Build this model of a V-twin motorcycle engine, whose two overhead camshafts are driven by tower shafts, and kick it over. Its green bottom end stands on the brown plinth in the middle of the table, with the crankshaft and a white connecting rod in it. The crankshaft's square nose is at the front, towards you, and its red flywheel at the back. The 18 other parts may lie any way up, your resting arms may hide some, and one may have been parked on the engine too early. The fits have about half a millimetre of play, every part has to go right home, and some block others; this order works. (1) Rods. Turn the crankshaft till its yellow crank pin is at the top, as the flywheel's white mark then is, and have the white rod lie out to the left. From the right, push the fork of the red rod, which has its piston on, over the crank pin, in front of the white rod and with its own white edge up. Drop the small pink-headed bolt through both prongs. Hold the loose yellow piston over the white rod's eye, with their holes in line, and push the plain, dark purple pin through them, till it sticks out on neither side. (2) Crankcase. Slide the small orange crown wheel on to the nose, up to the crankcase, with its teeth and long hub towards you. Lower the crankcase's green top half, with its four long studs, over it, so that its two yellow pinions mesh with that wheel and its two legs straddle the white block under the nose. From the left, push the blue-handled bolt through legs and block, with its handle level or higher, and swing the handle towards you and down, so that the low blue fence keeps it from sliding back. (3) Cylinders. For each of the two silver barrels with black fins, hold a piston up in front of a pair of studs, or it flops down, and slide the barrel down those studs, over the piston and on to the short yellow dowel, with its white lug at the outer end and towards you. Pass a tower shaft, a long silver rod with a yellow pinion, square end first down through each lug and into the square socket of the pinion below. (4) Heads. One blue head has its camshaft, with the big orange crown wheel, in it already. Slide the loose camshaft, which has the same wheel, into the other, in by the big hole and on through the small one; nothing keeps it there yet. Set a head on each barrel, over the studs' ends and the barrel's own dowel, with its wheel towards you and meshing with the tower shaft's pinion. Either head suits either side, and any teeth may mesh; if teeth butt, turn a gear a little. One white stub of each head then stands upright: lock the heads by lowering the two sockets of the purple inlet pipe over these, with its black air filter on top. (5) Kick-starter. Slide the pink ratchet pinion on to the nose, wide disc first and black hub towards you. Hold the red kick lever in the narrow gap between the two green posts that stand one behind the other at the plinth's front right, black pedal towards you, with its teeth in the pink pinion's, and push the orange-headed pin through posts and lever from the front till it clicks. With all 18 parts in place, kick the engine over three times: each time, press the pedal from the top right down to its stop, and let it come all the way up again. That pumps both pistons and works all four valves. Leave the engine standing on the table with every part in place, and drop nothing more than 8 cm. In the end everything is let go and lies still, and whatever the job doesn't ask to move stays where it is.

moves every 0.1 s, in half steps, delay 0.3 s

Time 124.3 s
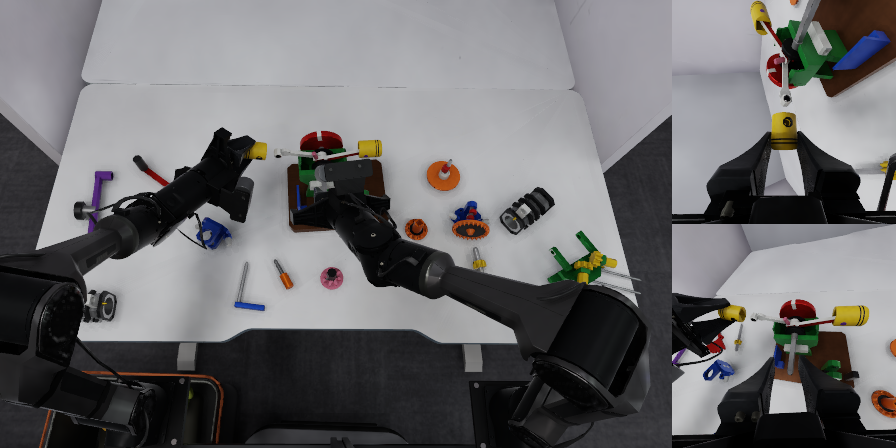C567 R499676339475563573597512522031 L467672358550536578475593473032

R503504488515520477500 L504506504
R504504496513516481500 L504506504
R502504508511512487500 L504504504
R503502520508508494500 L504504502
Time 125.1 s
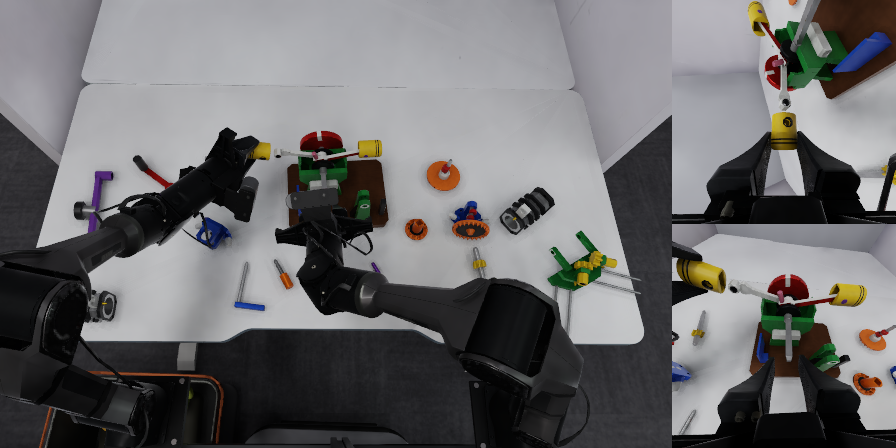C567 R499686336499561579599490509031 L468673359550537578474593473032

R499494524506502500500
R497496522506500500500
R497492520506500500500
R497490516506500502500
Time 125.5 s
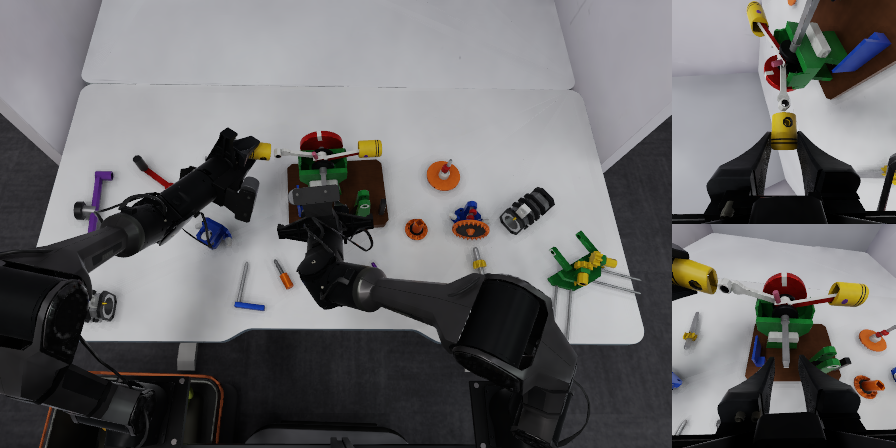C567 R500687339500561579599489508031 L468673359550537578474593472032

R499486514506500502500
R499486512506500502500
R499488512506500500500
R498486510506502500500
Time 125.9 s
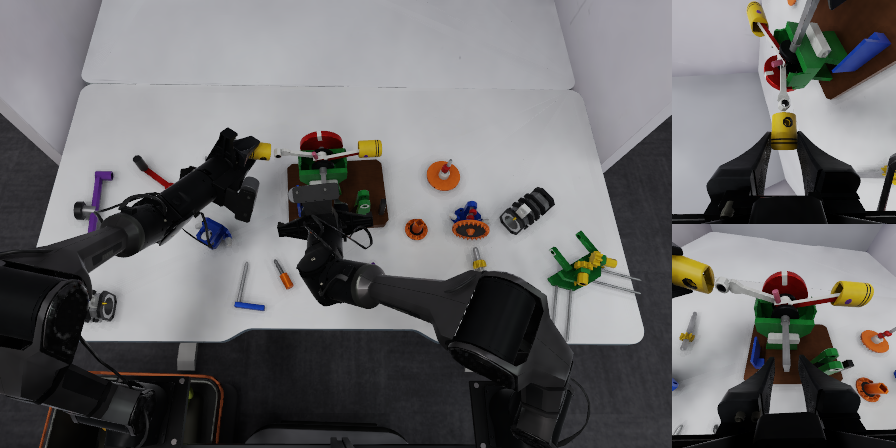C567 R500688340500561579599489508031 L468673359550537578474593473032

R500488510
R502492506
R504496504
R504498502
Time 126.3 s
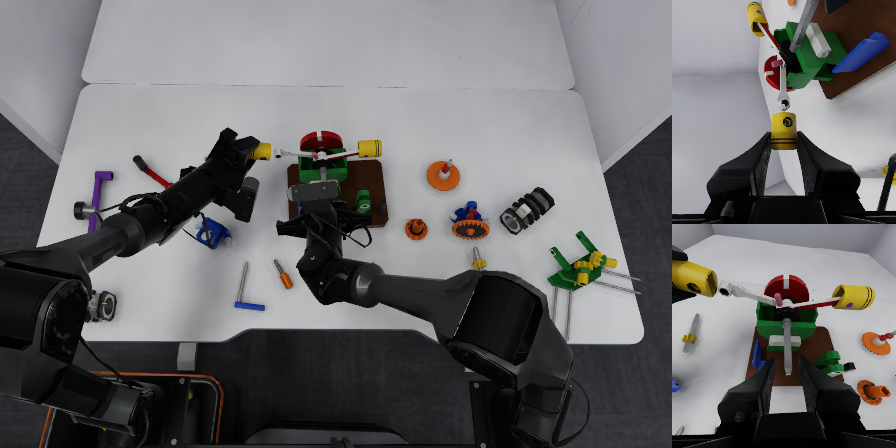C567 R499687341499560580599490508031 L468673359550537578474593473032

hold
hold
hold
hold
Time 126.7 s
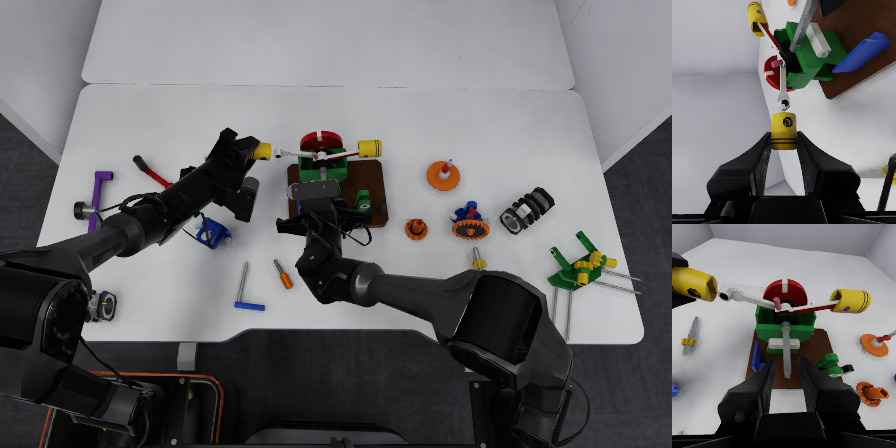C567 R499686341501559581599489507031 L468673359550537578474593473032

R500502500500500502483
R500502500500500502483
R500502500500500500478
R500502498500498500485
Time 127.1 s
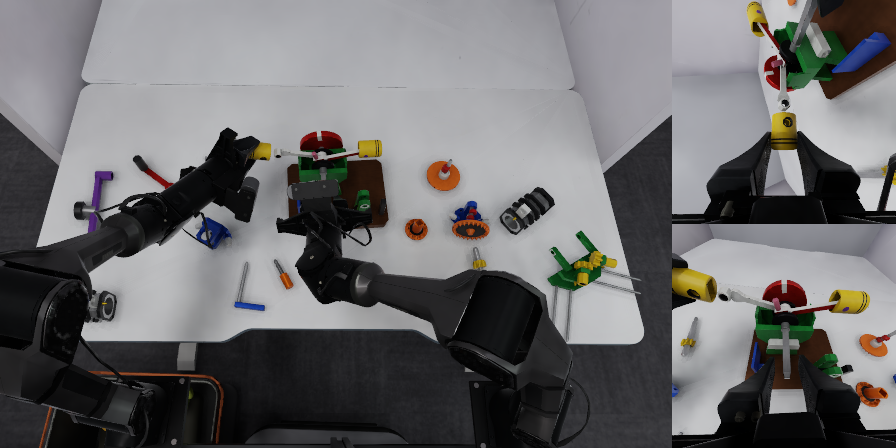C567 R499686341501559581599489507022 L468673359550537578474593473032

R500502498500498500492
R500504498500498500492
R500504498500498500492
hold
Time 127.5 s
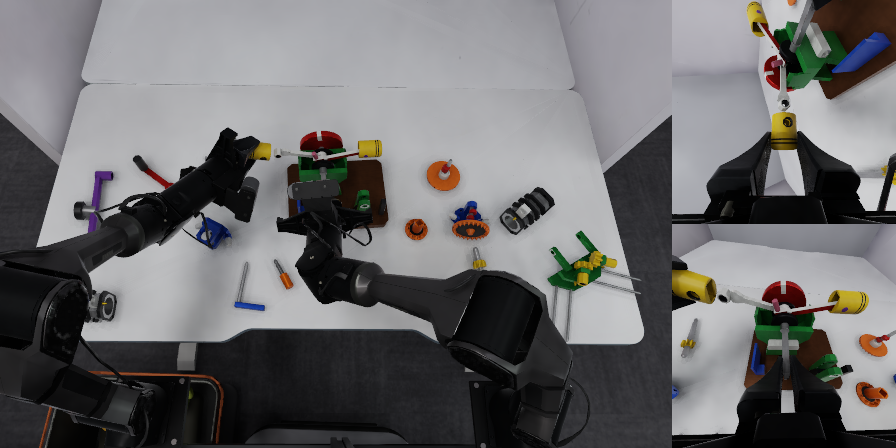C567 R499686341501559581599489507009 L468673359550537578474593473032

hold
hold
hold
L502500500
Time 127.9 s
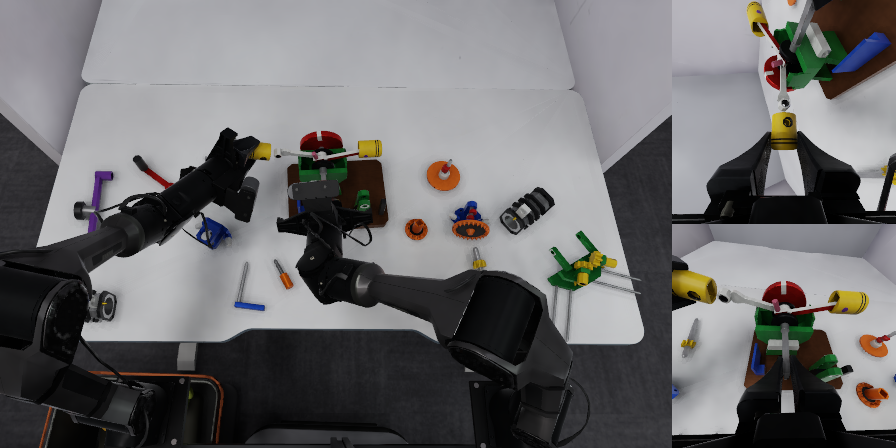C567 R499686341500558581599490507009 L468673359550537578474593473032

L504500500
L506500500
L508502500
L506502500
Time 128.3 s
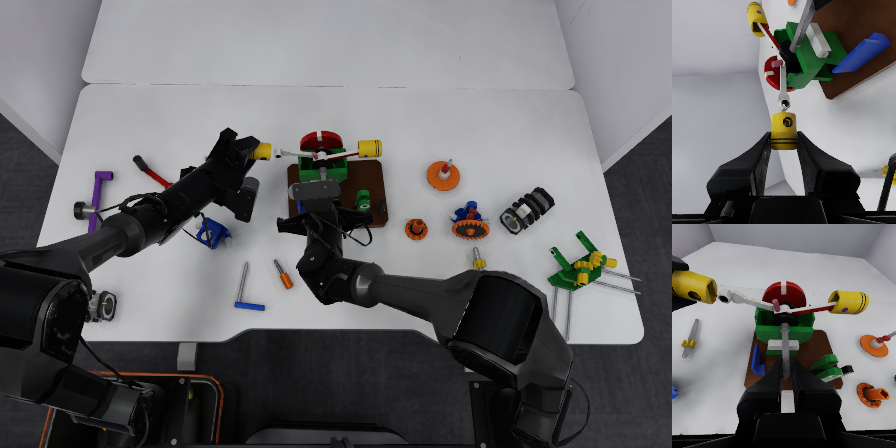C567 R499686341500558581599490507009 L468673359550537578474593473032

hold
hold
hold
hold
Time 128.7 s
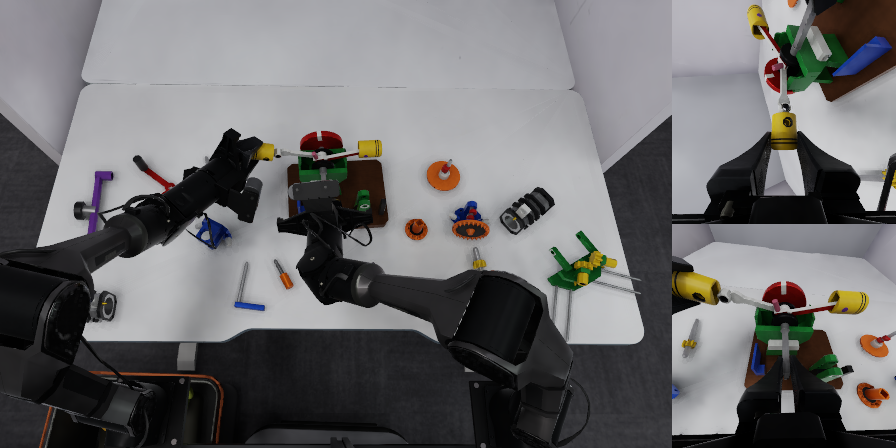C567 R499686341500558581599490507009 L469673359550537578474593473032

hold
L500500502
L498500502502502500490
L500500502
L502498502
L506496500
L506496502
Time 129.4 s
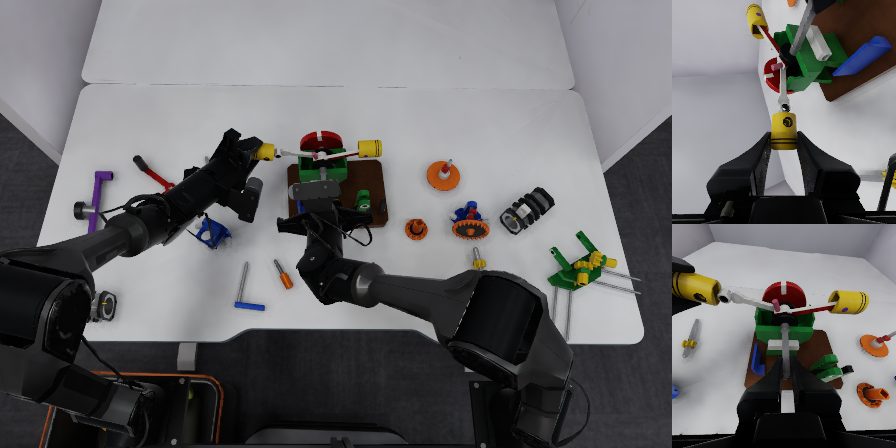C567 R499686341500558581599490507009 L469673359550538578474592472032

L508498502
L508498502
L510498500
L512498501
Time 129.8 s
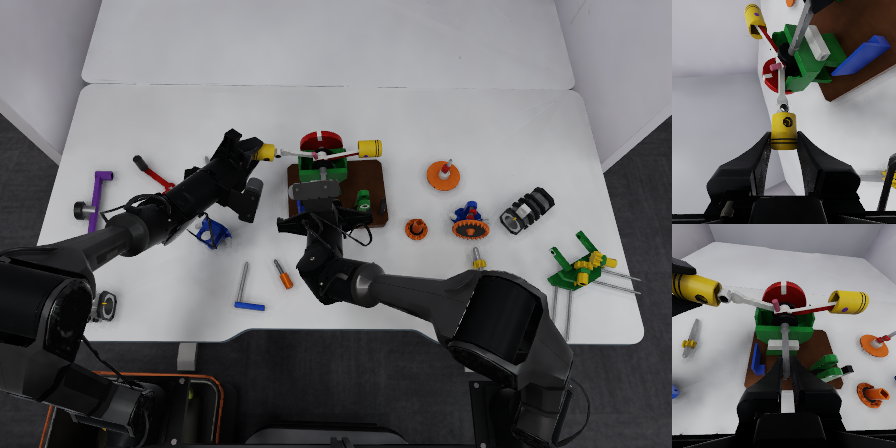C567 R499686341500558581599490507009 L470674359550538578473592473032

L516498501
L518500501
L516500501
L512500501
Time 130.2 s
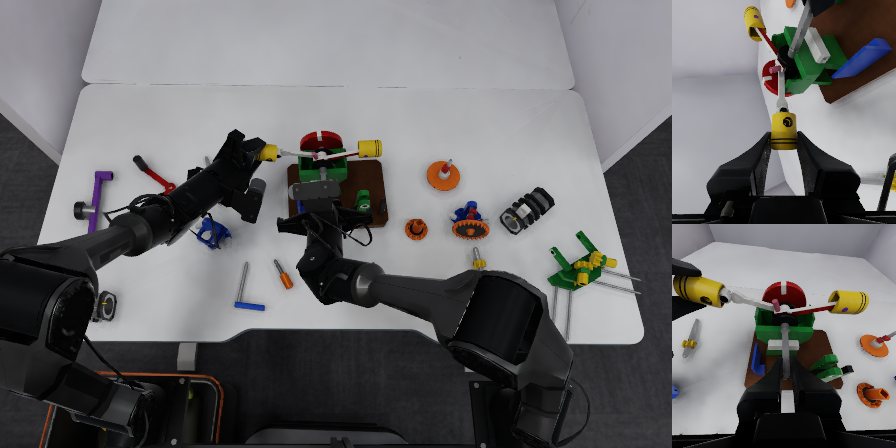C567 R499686341500558581599490507009 L471674359550538578473592473032

L510500502
L510500502
L510500502
L508500500
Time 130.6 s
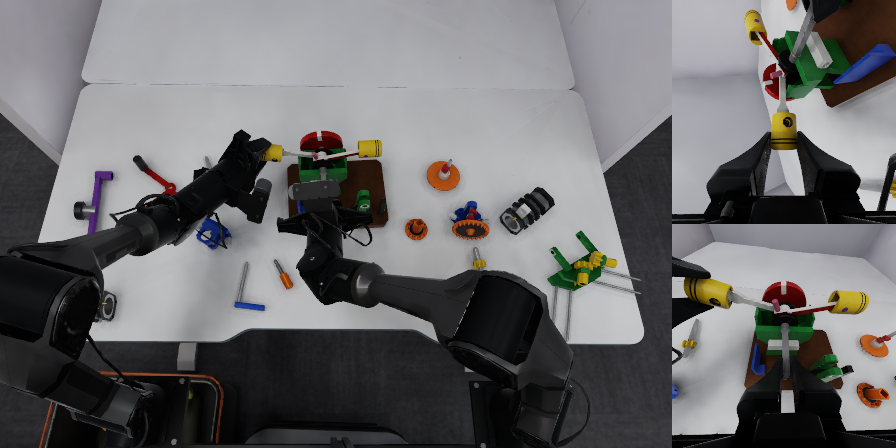C567 R499686341500558581599490507009 L473674359550537578473592473032

L504500500
hold
hold
hold
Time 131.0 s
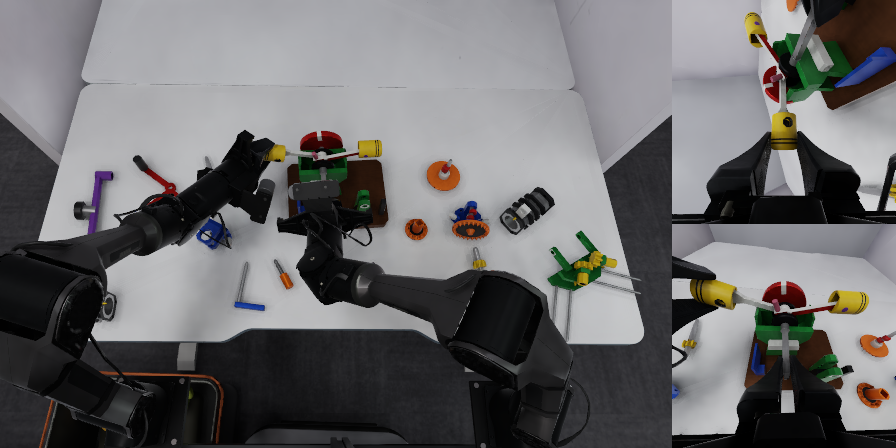C567 R499686341500558581599490507009 L474675359550537578473593473032

L504498500
L504498500
L504498500
L502498500
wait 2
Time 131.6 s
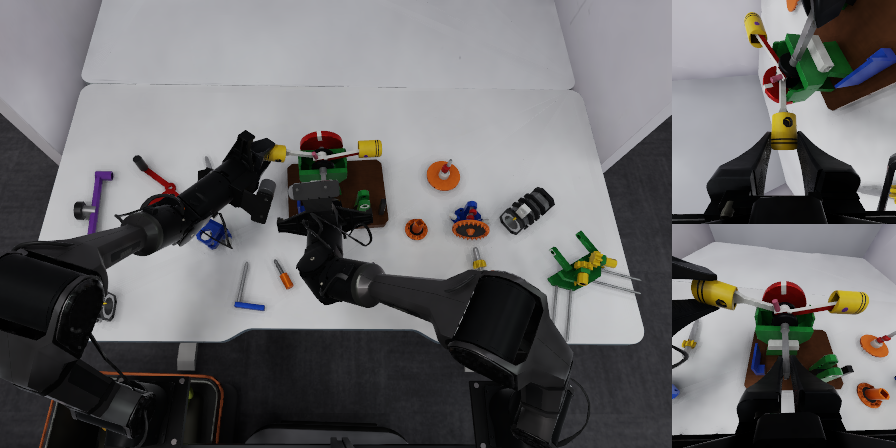C567 R499686341500558581599490507009 L474675359550537578473593473032

hold
L500500500
R500500500498500500518
R500500500498500500518
R500498502500502502513
R500486508504506506500
R498482508504506506500
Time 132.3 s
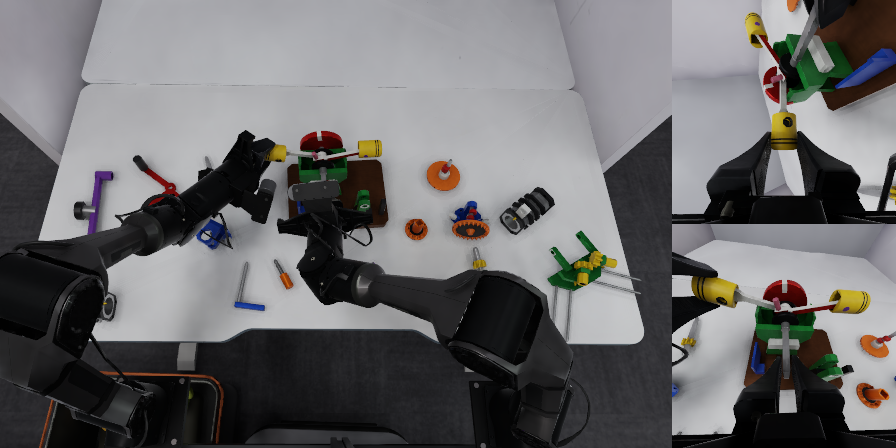C567 R499688340499560580599488510025 L475675359551537578474593473032

R498482508504506506500
R498484508504504504500
R500488506504504504500
R500492502
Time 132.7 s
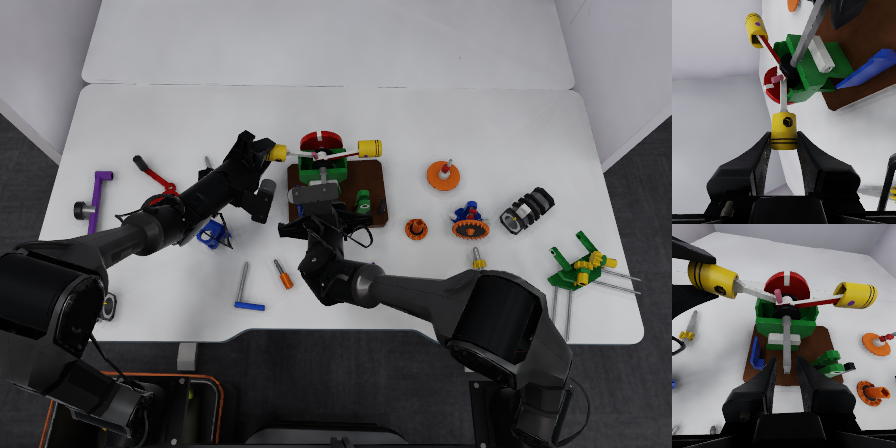C567 R499688341499560580599488509026 L475675359551537578474593473032

R500496502
R498496500
R498496500
hold
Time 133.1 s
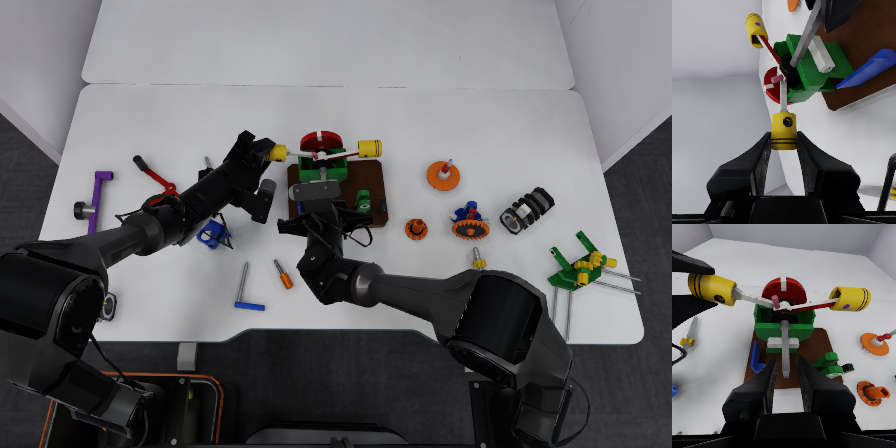C567 R500687341501559581599490507026 L475675359551537578474593473032

hold
R499488484
R498478466
R511472445494498496500
R522476427486496493500
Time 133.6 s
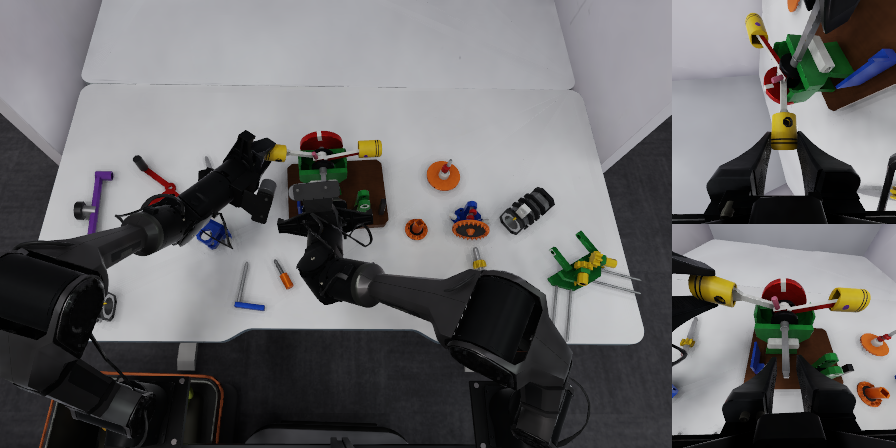C567 R500686341500559581599490507026 L475675359551537578474593473032

R538500426473492485500
R549520428465488478500
R553544435457486476500
R553560439453486476500
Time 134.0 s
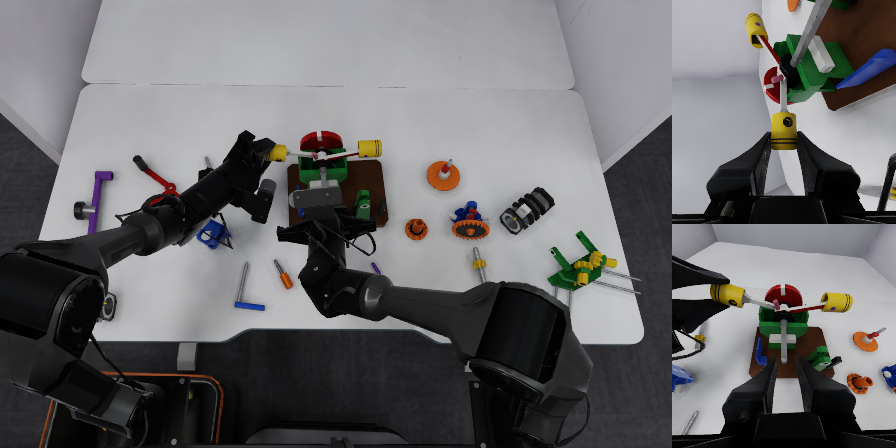C567 R501681333500562579599489509026 L475675359551537578474593473032

R550568448451486478505
R548570452451486480505
R544566454449486484500
R542562456449486488500
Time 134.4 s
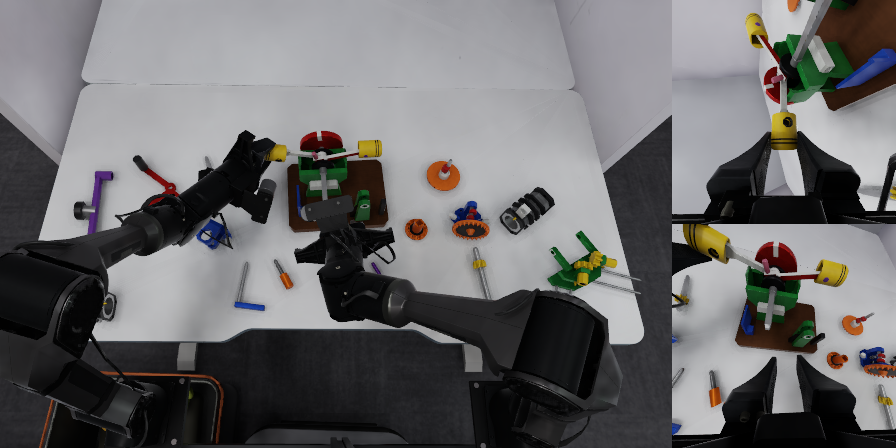C567 R510687324505577563596478519028 L475675359551537578474593473032

R538556460450486492500
R534550464454486496500
R525538471464488500500
R519534475470488503500
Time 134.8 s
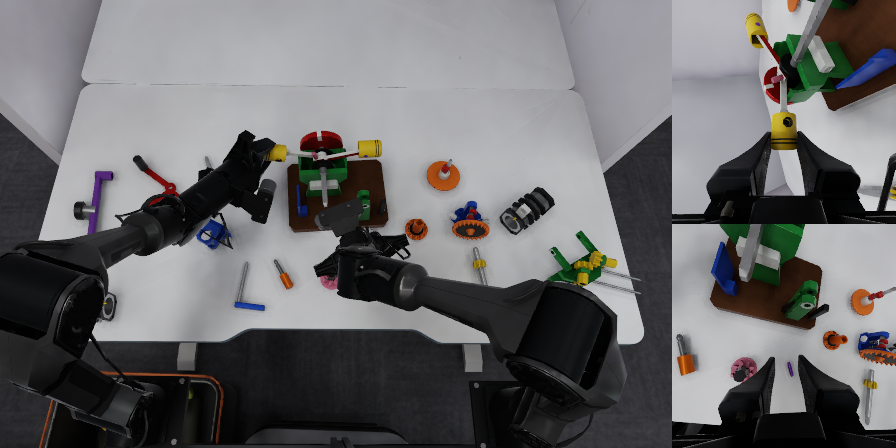C567 R519696318510591541592476530030 L475675359551537578474593473032

R515530477474490505500
R515528479476490505500
R511524481478492505500
R507520486482494505500
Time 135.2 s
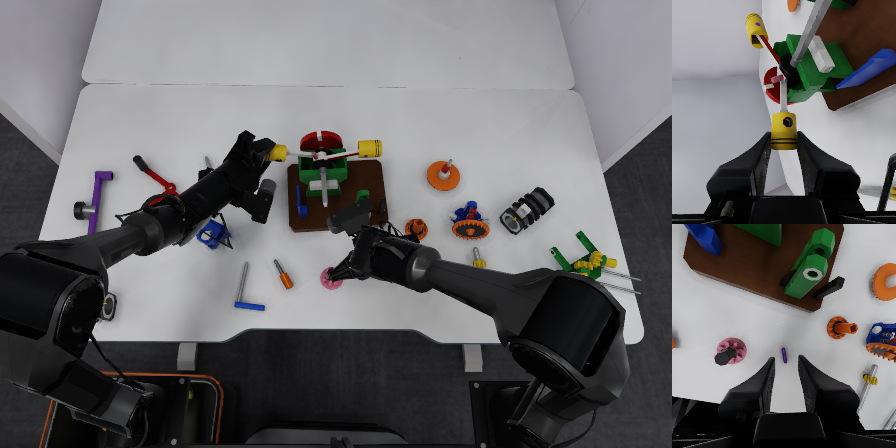C567 R523700315509596525590481539030 L475675359551537578474593473032

R505520486480492507500
R507522484476490507500
R509522484472488509500
R503520486476490509500
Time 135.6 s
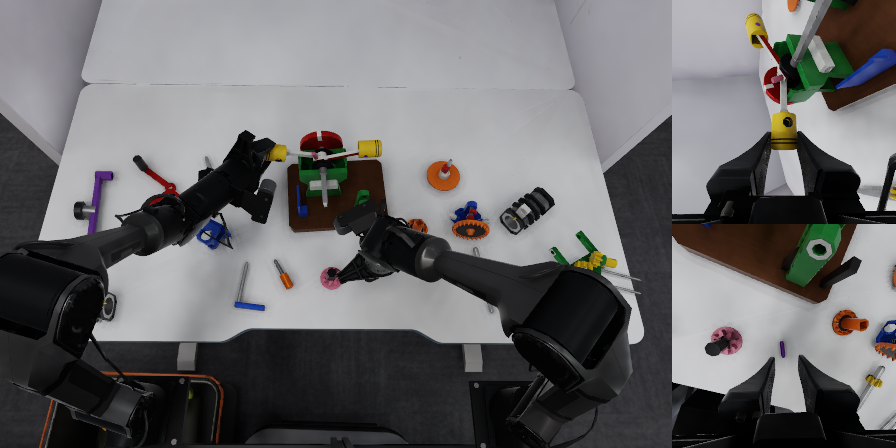C567 R526701314507598516589487544030 L475675359551537578474593473032

R500512490482492507500
R494508492486494507500
R494506494492498504500
R494508494494500504500
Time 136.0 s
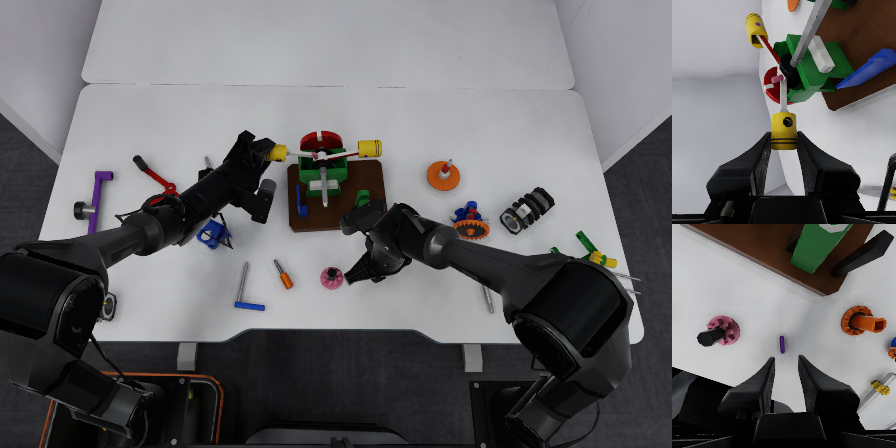C567 R527703312502600504587496550030 L475675359551537578474593473032

R494508496
R494508496
R496506498
R496502500
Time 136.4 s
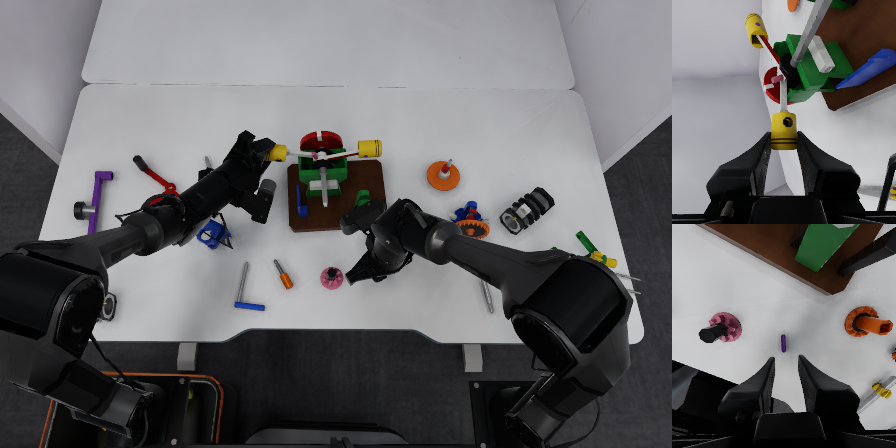C567 R527704312501600502586498551030 L475675359551537578474593473032

hold
hold
hold
R500512502
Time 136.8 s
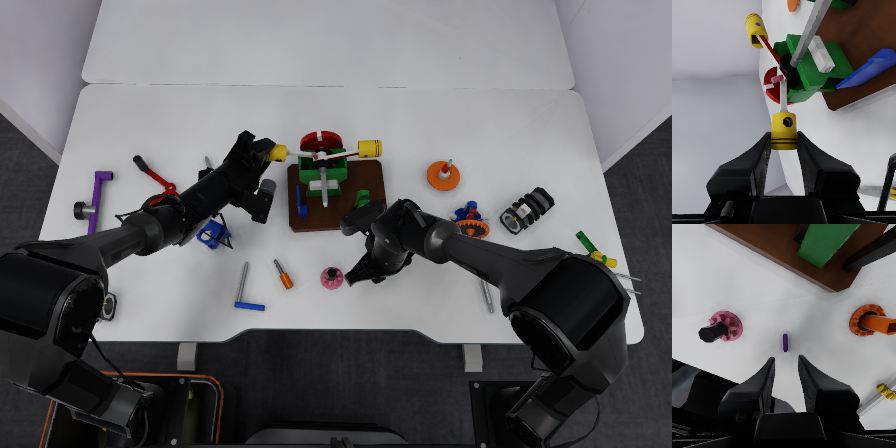C567 R527704311501600500586499551030 L475675359551537578474593473032

R498522502
R498526502
R500520498
R502518496
R504518496
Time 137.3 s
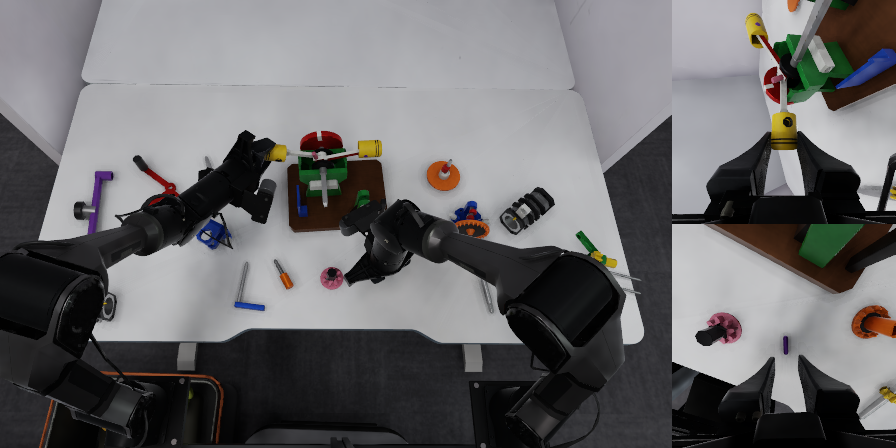C567 R526706312500600500586500551030 L475675359551537578474593473032

R504522496
R504518496
R504518496
R504518496
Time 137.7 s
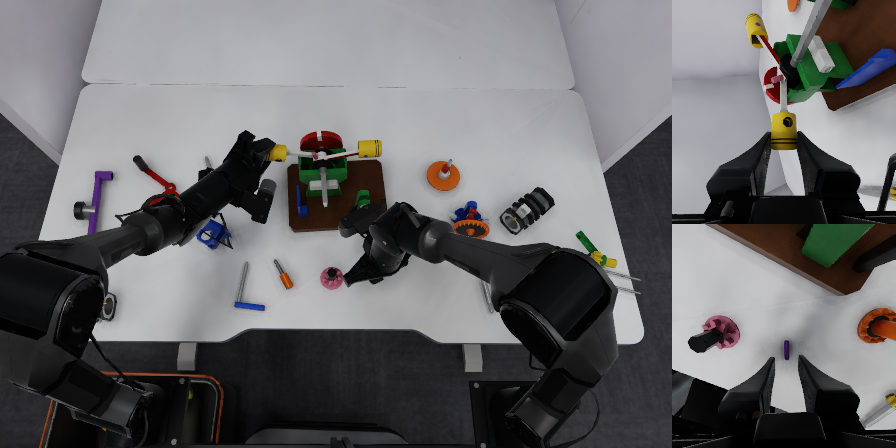C567 R526709312500600500586500551030 L475675359551537578474593473032

R504514496
R506510496
R506506496
R506506496
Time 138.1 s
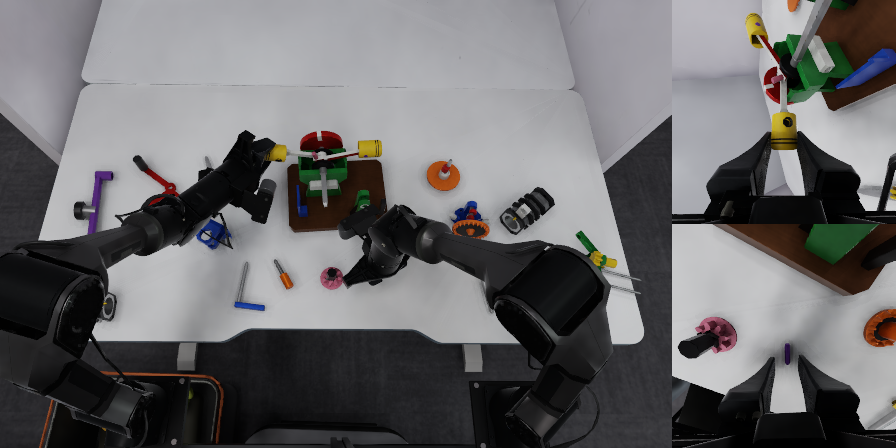C567 R526711312500600500586500551030 L475675359551537578474593473032

R506504496
R506504496
R504504496
hold
hold
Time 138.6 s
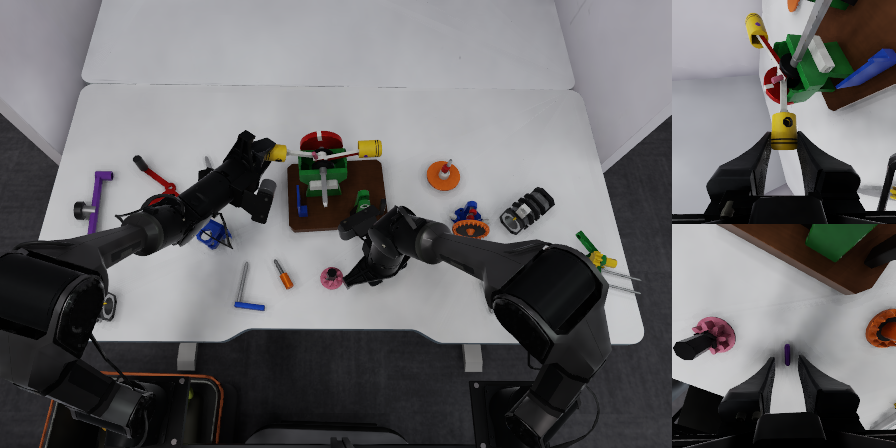C567 R526712311500600500586500551030 L475675359551537578474593473032

hold
R500500500500500500470
R500500500500500500470
R500500500500500500485
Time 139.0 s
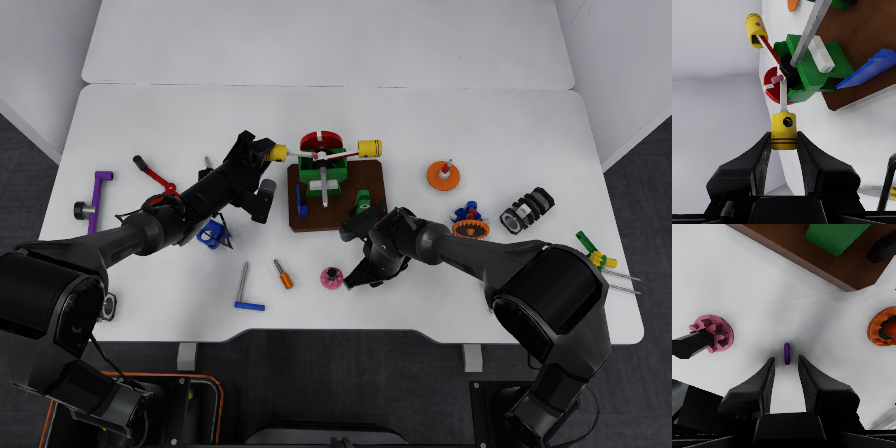C567 R526712311500600500586500551030 L475675359551537578474593473032

R500500500500500500495
R500500500500500500495
R500500500500500500495
hold
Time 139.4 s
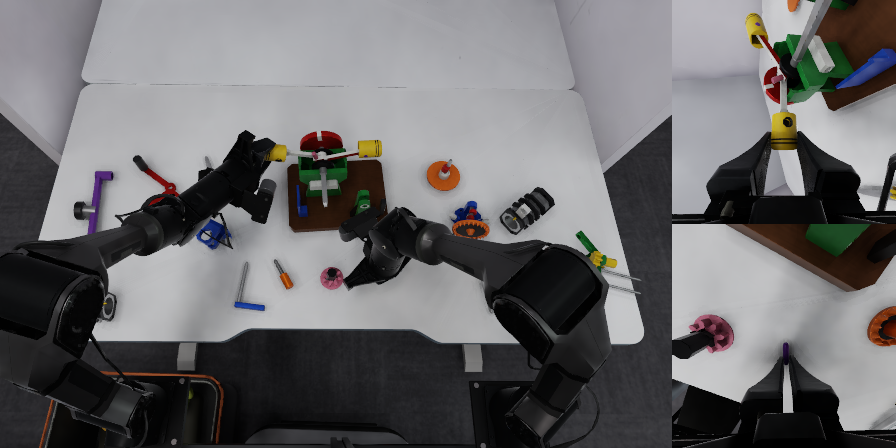C567 R526712311500600500586500551006 L475675359551537578474593473032

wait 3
R500476498
R500452498
R474430507495508512495
R449418516489518525495
R427424524486524535495
R421434524486524537495
R435452519487518529495
R433454519485518529495
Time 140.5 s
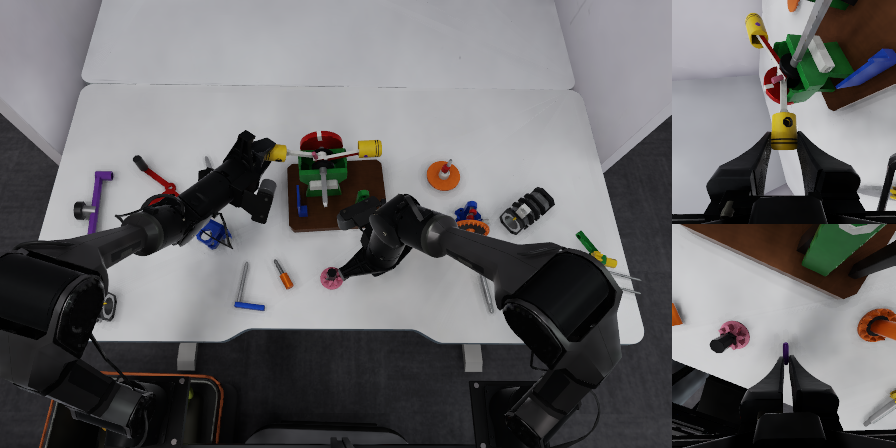C567 R521702314491600496590510543006 L475675359551537578474593473032

R425452524482520533495
R419440532482520537495
R418434536482520541495
R422430546484520543495
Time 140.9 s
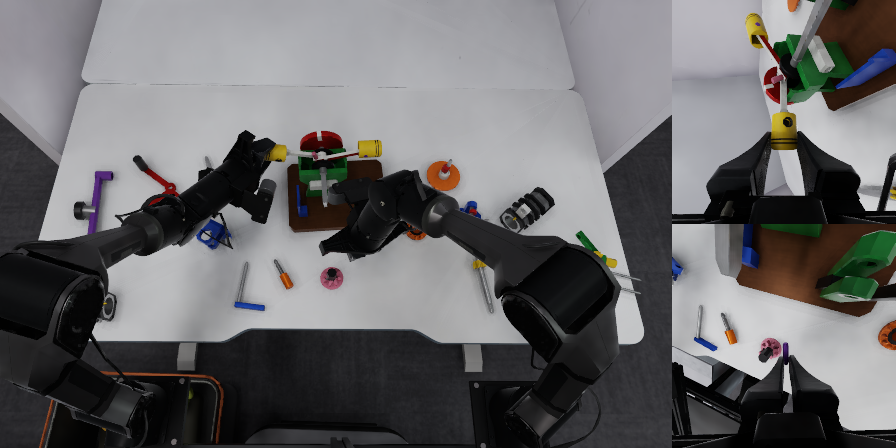C567 R509695318474596492591528530006 L475675359551537578474593473032

R427428556484518545495
R431438559490516543495
R435446561494512540495
R442456553498508534495
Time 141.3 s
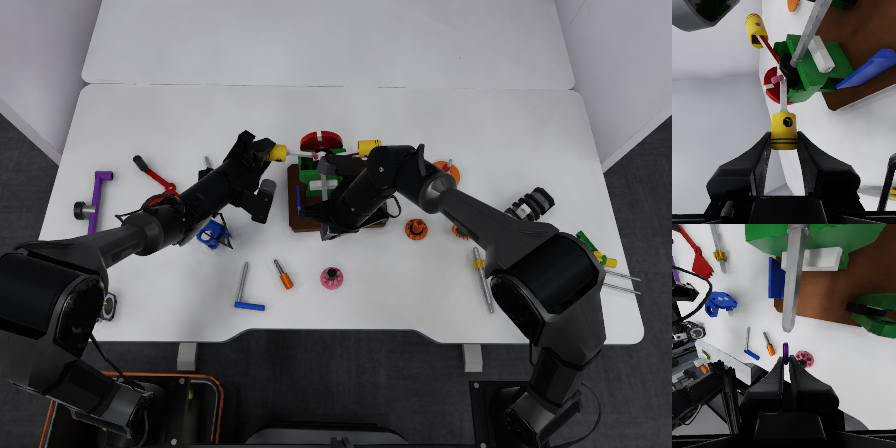C567 R497686326452587489586549514006 L475675359551537578474593473032

R446462547499506528495
R450464538501504524495
R459470528503502520495
R463472522503502516495
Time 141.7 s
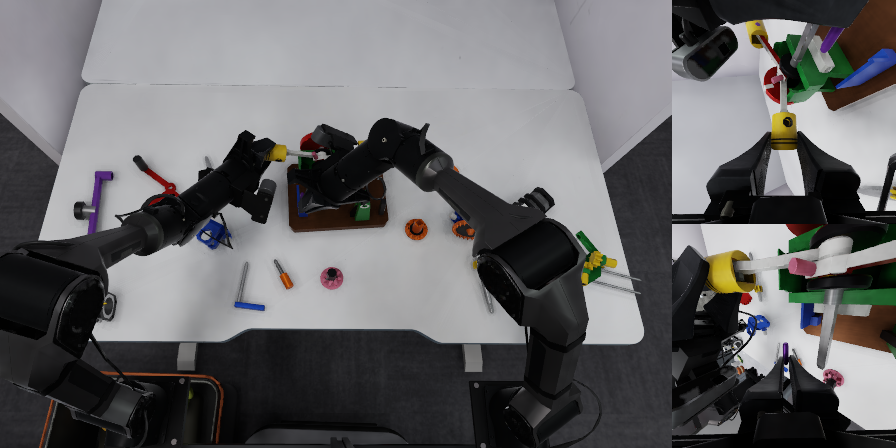C567 R487680336436576491576564506006 L475675359551537578474593473032

R467472520505502514495
R471474515505502512495
R475476515504502510495
R477476513504500510495
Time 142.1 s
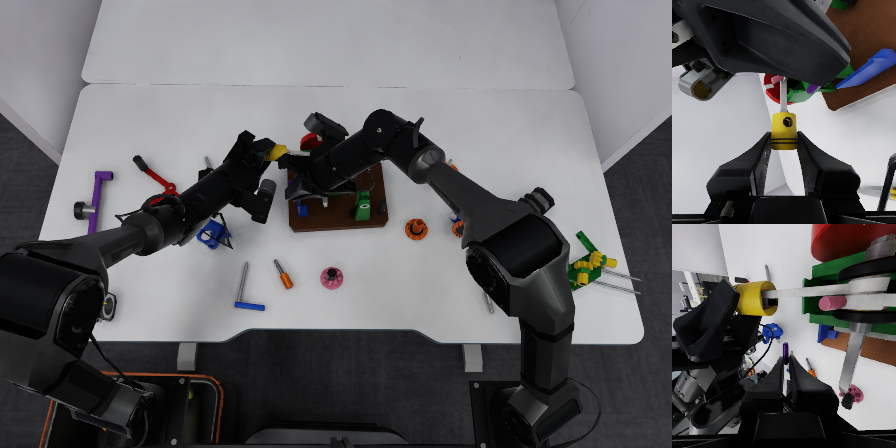C567 R482679340430571493571570504006 L475675359551537578474593473032

R480478509502500508495
R484480509502500506495
R487482513
R489484513
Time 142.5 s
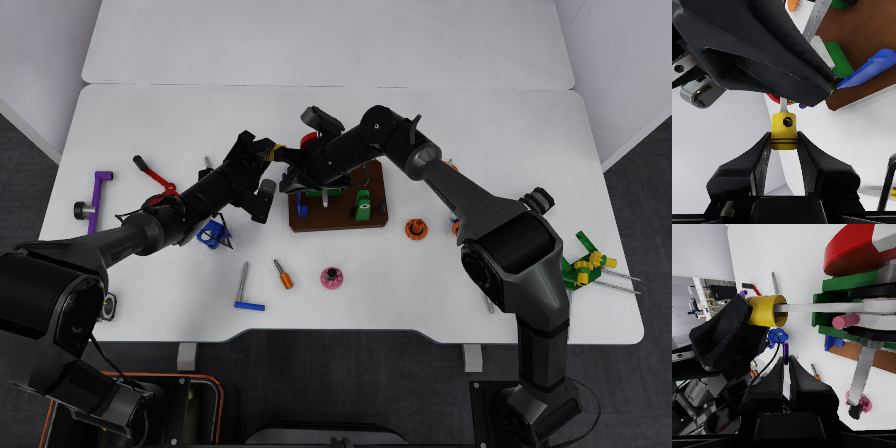C567 R480677342428569494569572504006 L475675359551537578474593473032

R490484510
R492486510
R494486504
R496488500
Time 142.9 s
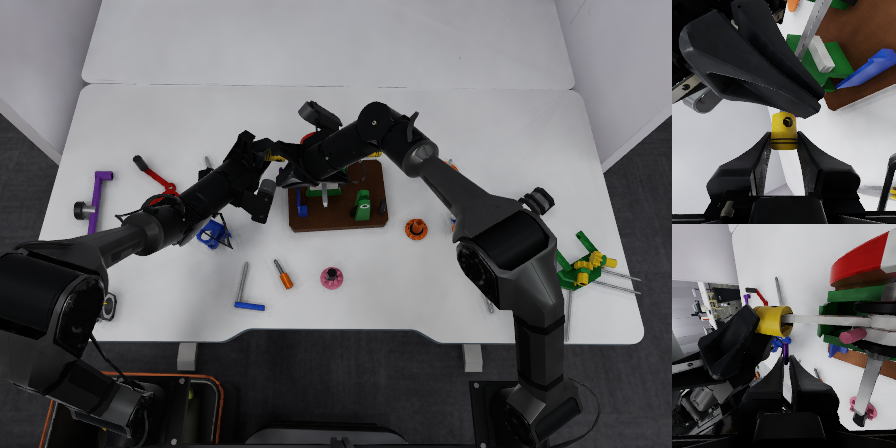C567 R479677345427569496569573504006 L475675359551537578474593473032

R500488498
R500488498
R500488498
R500490500
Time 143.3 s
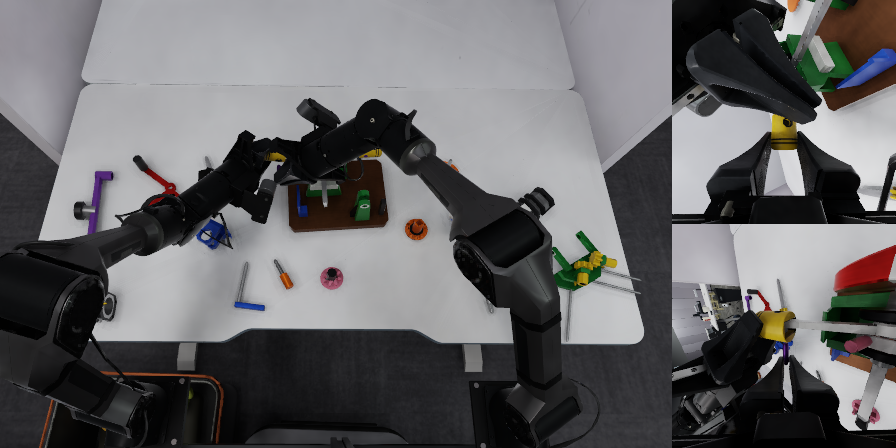C567 R478677346427568496568573504006 L475675359551537578474593473032

R500492500
R500494500
hold
hold
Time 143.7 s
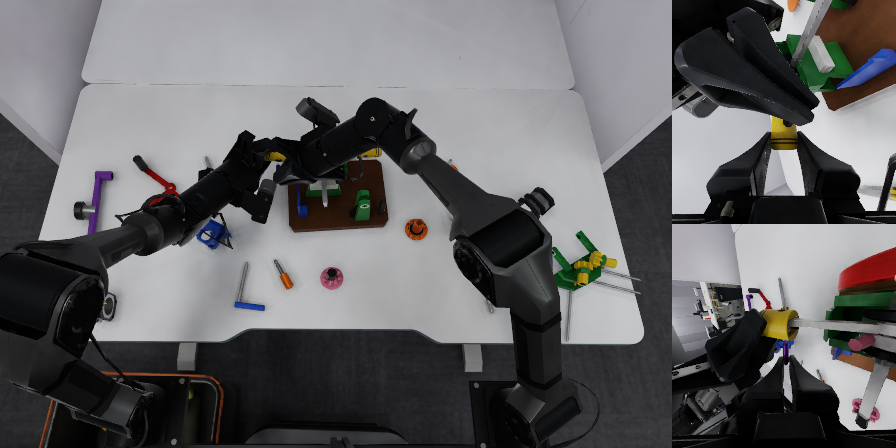C567 R478676345427568495568573505006 L475675359551537578474593473032

R500498504
R500496506
R502496508
R502500508
R502506504
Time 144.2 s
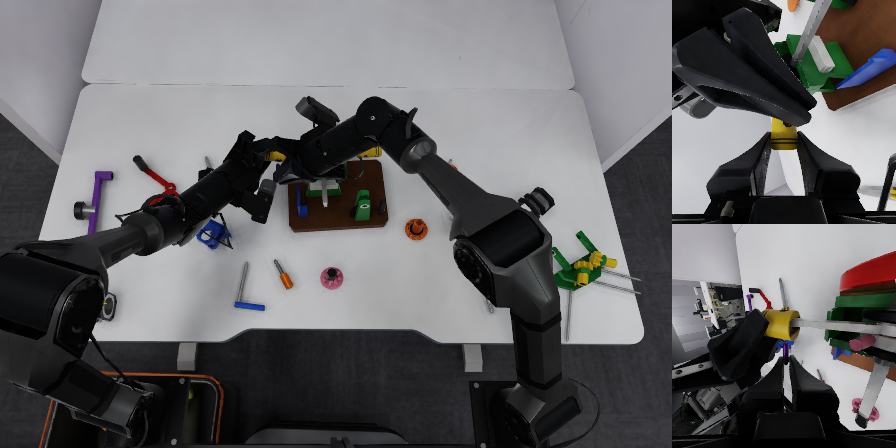C567 R478675346427568495568574505006 L475675359551537578474593473032

R500508502
R498508500
R498506500
R500506498
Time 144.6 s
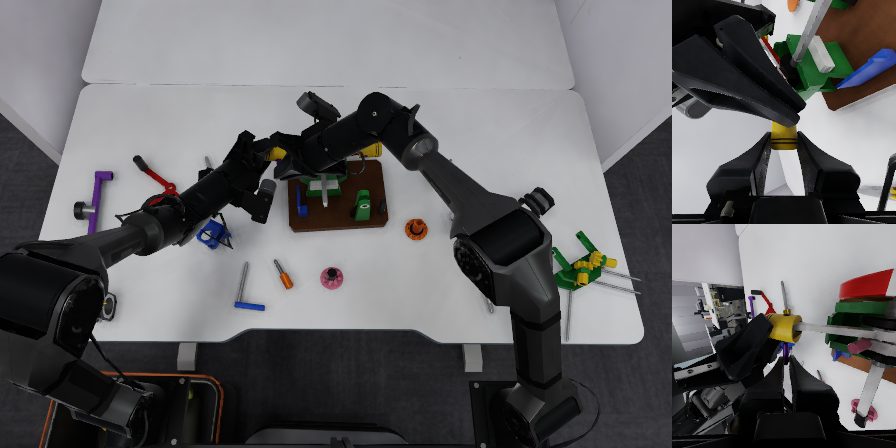C567 R478674347426568496567574506006 L475675359551537578474593473032

R500504498
R500504498
hold
hold
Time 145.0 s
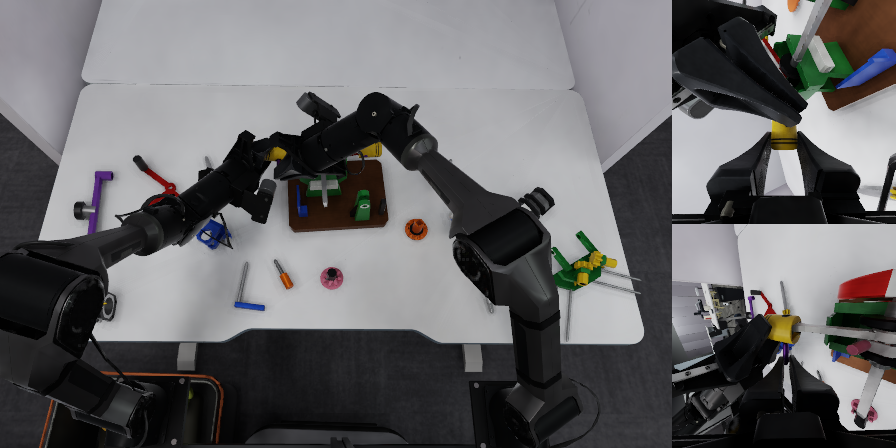C567 R478675347427568495568573505006 L475675359551537578474593473032

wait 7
R498500498
R496500496500502500494
R496498500
R496496502
R496494506
R496494508
R496492510
